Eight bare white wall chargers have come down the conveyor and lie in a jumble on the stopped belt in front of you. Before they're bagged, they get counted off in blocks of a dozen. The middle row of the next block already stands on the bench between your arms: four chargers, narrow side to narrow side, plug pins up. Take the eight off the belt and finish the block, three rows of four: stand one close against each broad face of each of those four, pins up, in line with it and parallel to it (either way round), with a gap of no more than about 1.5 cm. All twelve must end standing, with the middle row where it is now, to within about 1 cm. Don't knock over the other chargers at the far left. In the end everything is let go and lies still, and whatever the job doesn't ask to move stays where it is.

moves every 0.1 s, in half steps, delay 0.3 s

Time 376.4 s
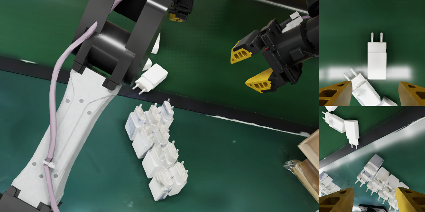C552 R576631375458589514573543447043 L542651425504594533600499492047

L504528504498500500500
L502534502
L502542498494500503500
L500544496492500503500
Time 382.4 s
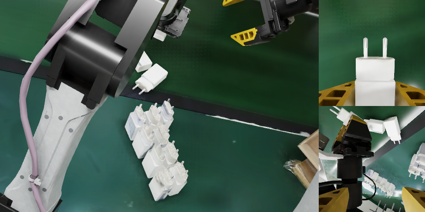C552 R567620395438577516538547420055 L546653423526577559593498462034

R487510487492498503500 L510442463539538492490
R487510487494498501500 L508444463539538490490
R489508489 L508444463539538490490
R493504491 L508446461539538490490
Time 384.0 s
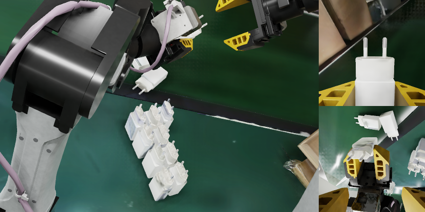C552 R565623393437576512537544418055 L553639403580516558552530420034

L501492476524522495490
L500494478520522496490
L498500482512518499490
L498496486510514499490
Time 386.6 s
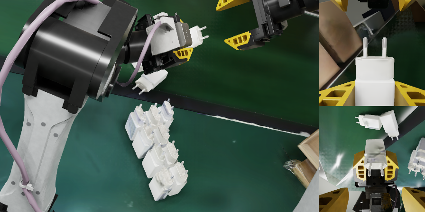C552 R565622393437576512537544418055 L554638397590502543538543418034

R482522502
R484522500
R481530490492502501500
R481532492492502503500
R481534492490502501500
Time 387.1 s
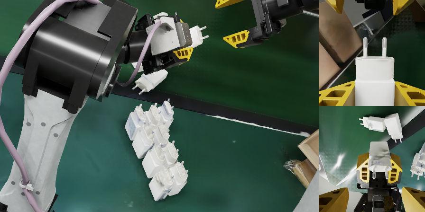C552 R564622395437576515538547420055 L554638397590502543538543418034

R481530490490502501500
R485524492492502501500
R487526491492502501500
R487524493492502501500
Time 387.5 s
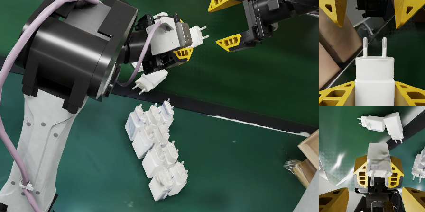C552 R562625395436576515538547420055 L554638397590502543538543418034

R485526494494502501500
R487522491494502501500
R489522489492502501500
R491516491492502501500
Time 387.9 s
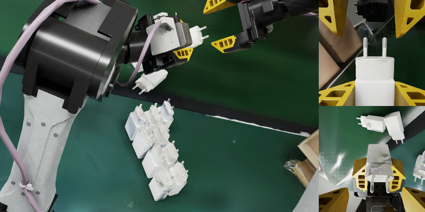C552 R560627395436576515537547420055 L554638397590502543538543418034

R493514491494502501500
R493514491494502501500
R495514491494502501500
R495514491494500499500
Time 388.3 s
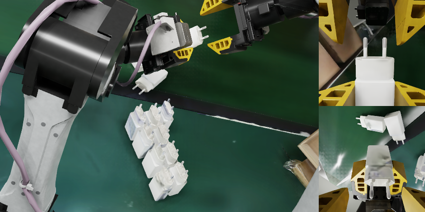C552 R559629395436576514537546419055 L554638397590502543538543418034

R495512491494500499500
R495510492
R497508494
R500506496
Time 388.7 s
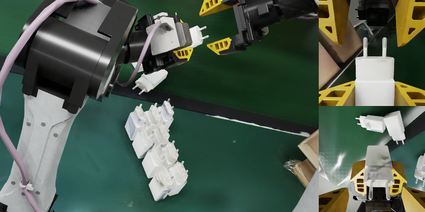C552 R559629395436576514537546419055 L554638397590502543538543418034

hold
hold
hold
hold
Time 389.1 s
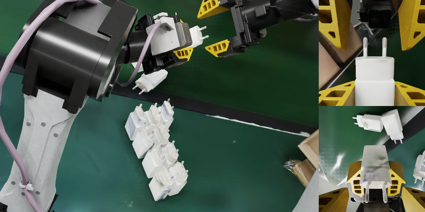C552 R558630394436576513537545418055 L554638397590502543538543418034

R500502500500500500460
R500502500500500500460
R500500500500500500465 L500500500500500500519
R500500500500500500479 L500500500500500500519
R500500500500500500479 L500500500500500500516
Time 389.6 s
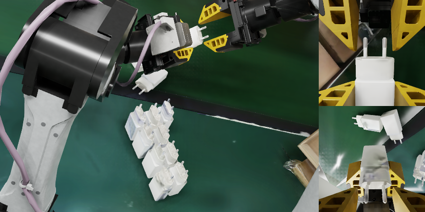C552 R558630394437576513537544418028 L554638397590502543538543418034

R500498500500500502479
hold
hold
R502488496500500500490 L494498497
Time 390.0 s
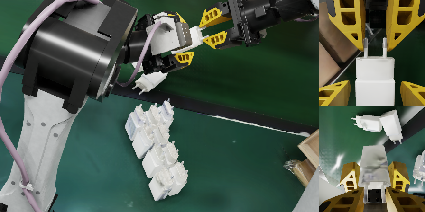C552 R558630394437576513537544418021 L554638397590502543538543418051

R503478494500502498490 L487498493
R511460473497502490490 L472494485498498500500
R517440458496504482490 L460490482496496500500
R518432462500504482490 L460488484
R527438453502506480490 L458494501490486499500
R536454440495506476490 L457504513482476500500
R540464427489508473490 L456504517476468501500
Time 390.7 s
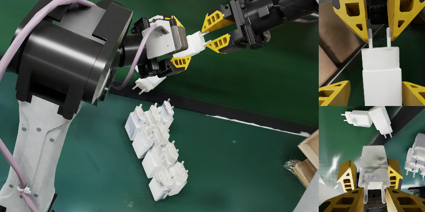C552 R559627388440579508538537415021 L552637393591502540535543417052

R536478444491506477490 L457500531484466500500
R543492435489508473490 L455502551482456502500
R551504418484508468490 L451512566476446503500
R555512401478510464490 L450512572474440505500
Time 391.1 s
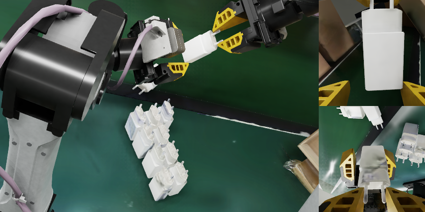C552 R560619380444582508540535415021 L551635387593505537533537413052

R559532395475510460490 L437510589474430505500
R558552389471510459490 L424510609473418507500
R550554406470508463490 L415508620483414508500
R544546421466508468490 L406500631495414509500
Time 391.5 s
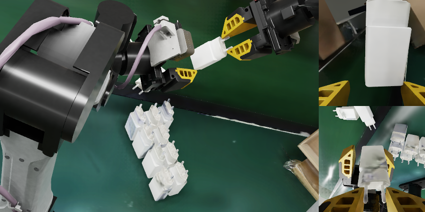C552 R563616374449586511540534415021 L555635381594510532529527408053

R539542433465506472490 L399494640503414510500
R537544436465506474490 L399494640505414509500
R537544436465504476490 L399494640507416509500
R537544436465504476490 L399494640507416509500
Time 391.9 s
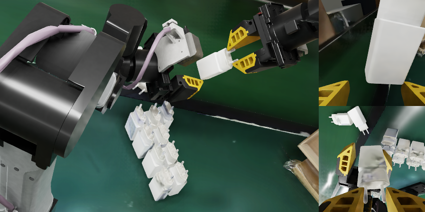C552 R565617369455588514540534415021 L557637378594516530527516405053

R537542434465504476490 L399494638507416509500
R537542434465504476490 L399494638507416509500
R537542434465504476490 L399494638507416509500
R537542434465504476490 L399492638507416509500
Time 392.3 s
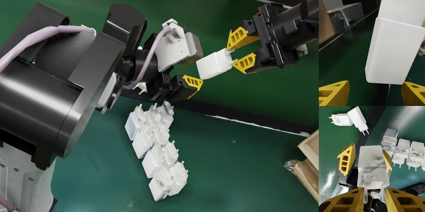C552 R565617369455588515540534415021 L557637378594516531528516405053

R537542434465504476490 L399494638507416509500
R537542434465504476490 L401494638507416509500
R537542434465504476490 L399494638507418509500
R500500500500500500490 L500500500500500500500
hold
R503504492 L495500507
R505504491 L495500509
R505504491 L495500509
R505506493 L487500506500494500513
R505506493 L478498502500496500513
R504504496 L467496496500496500506
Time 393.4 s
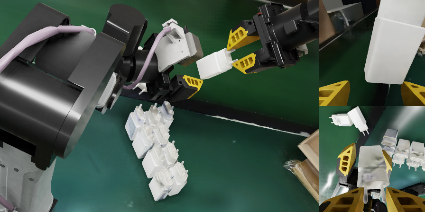C552 R565617369455588515540534415021 L557637378594516530528516405052

R504504498 L467494490
R504502502 L468494485
R500500504 L479500478498506500500
R498498504 L485502477498508500500
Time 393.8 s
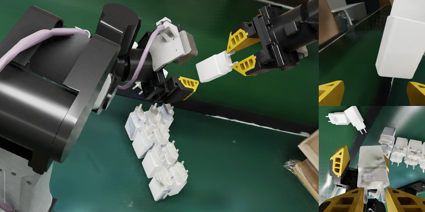C552 R565617368455589512540532414021 L553636379593516534532516407065

R498498504 L489502477498510500500
R498498504 L496502480498510500500
L496502480500510500500
L494502479498510500500
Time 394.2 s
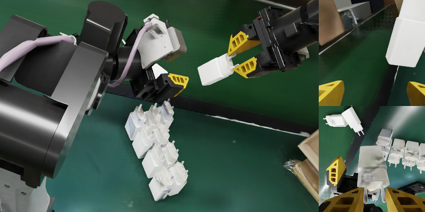C552 R566618367457589512540531414021 L548635378591516537535516408065

L490502479498508500500
L496502480498510498500
L502502484498510498500
L504506483498510498500
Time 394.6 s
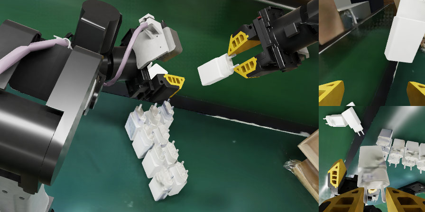C552 R566618367457589512540531414021 L547635377592517537534517407065

L504506485498508500500
L505506487498508500500
L505504487498508500500
L505504489498506500500
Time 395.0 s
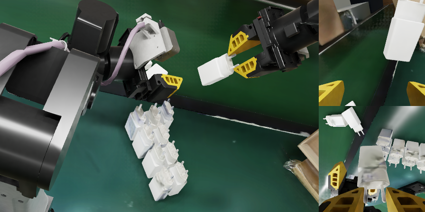C552 R566618367457589512540531414021 L546634376592516536534517407065

L503502494
L502502496
hold
hold
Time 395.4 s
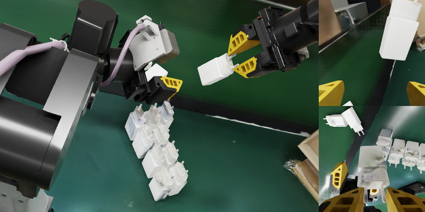C552 R566618368457589512540531414021 L546635375593516534531516407065

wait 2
R501504494498500496490 L500500502498498500500
R504512485493502495490 L500500504494494501500
R516532466484502486490 L499500512486484502500
R528550447477504476490 L498498522480472504500
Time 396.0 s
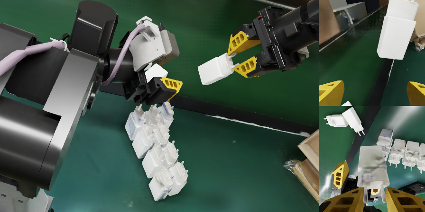C552 R566618368457589512540531414021 L546635375593517533531516406065

R535572436473504473490 L495498531476466505500
R537580434473504471490 L494498537476466505500
R535574438477504474490 L494494541480468502500
R521578449477504472490 L495490549480464502500
